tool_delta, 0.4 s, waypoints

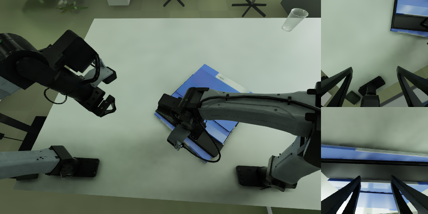R 104 559 194, 14 98 11, -77 4 63, 65. L -206 401 235, 16 97 20, 81 -2 -59, 98. Camera 618, -2 88 47, 100 2 0

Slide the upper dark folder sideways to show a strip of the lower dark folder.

R544493509495501505499
